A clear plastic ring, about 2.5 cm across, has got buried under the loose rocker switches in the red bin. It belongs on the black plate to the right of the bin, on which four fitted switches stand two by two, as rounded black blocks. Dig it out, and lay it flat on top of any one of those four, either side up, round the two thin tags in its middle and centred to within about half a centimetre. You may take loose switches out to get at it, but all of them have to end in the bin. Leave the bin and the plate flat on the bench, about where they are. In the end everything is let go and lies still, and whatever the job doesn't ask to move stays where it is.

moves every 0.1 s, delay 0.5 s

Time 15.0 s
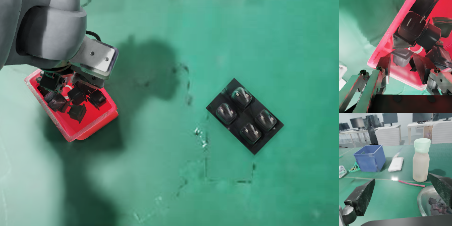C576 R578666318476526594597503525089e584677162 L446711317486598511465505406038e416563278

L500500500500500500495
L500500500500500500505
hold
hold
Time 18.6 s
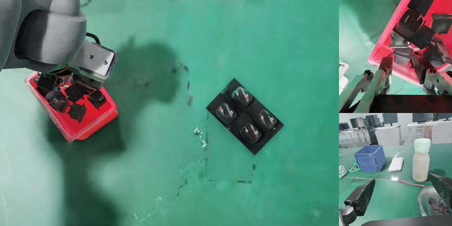C576 R578666318476526594597503525089e584677162 L445710317485598513464506407032e416561277

L504473498
L504483499
L503494500
L502499498
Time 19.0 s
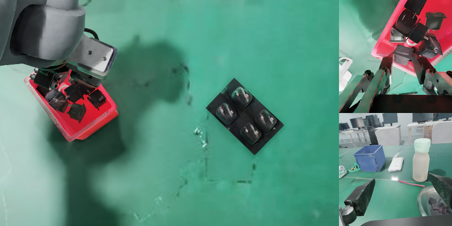C576 R578666318476526594597503525089e584677162 L445703316484598512463506407031e416558273

L502499498
L502499498
L501499499
hold
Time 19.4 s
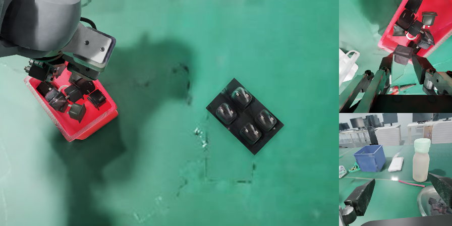C576 R578666318476526594597503525089e584677162 L446695316484598513463506407031e415553268

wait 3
L504500495500503498500
L507500490499507497500
L512500481497514496500
L516500474496519495500
L517500469496520494500
L517500469495520493500e480502490
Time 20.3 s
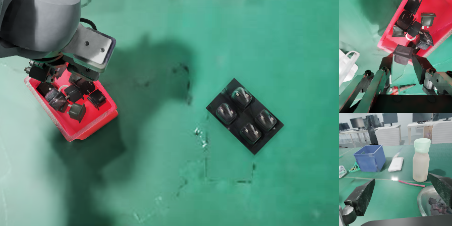C576 R578666318476526594597503525089e584677162 L447695315485598513462507408031e415552267

L515501474496517494500e482504493
L512501478497514496500
L507504488498507498500
L502507497
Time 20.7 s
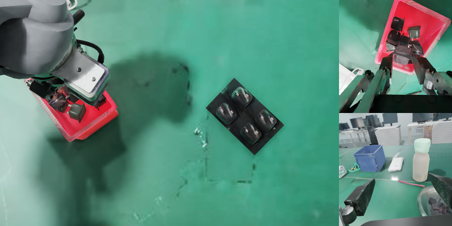C576 R578666318476526594597503525089e584677162 L452695307494599511443506418031e411551264

L501515501
L499520503
L498523502
L498523502
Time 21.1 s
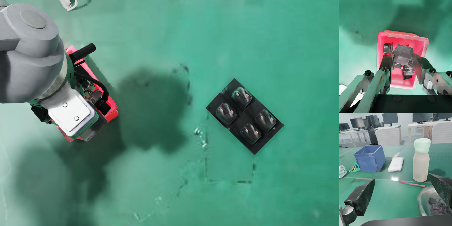C576 R578666318476526594597503525089e584677162 L457696297503600506426506433031e406552262

L498521501500500500504
L499519502e499515514
L495515501
L493512501
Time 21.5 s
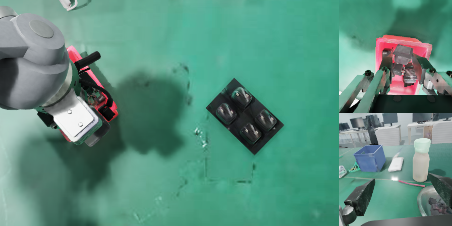C576 R578666318476526594597503525089e584677162 L458701297504600505426507433030e406555266

L498505502
L499502503
L499501503501500501514
L499501503501500501507
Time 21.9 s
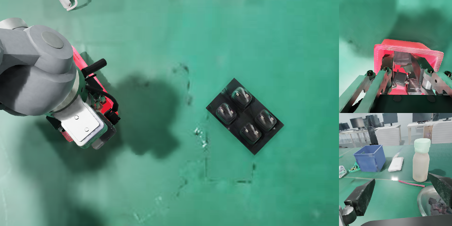C576 R578666318476526594597503525089e584677162 L459709297505600506425508434028e407559271

L499501502
hold
hold
hold
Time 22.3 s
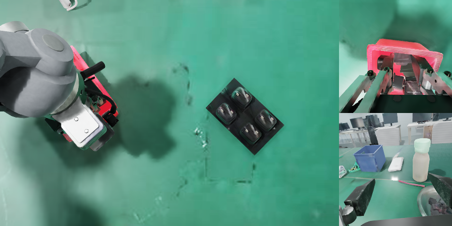C576 R578666318476526594597503525089e584677162 L458710297504600505426507433029e407561272

hold
hold
hold
hold
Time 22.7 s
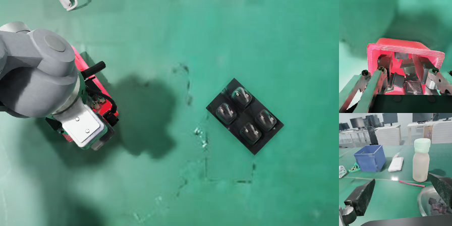C576 R578666318476526594597503525089e584677162 L458711298504600506426507433035e408561272

L500492500
L499484499
L500476497
L501472496
L502471497
L502472497
L498484501499494498500e486498487
L494495506498488497500e484507496
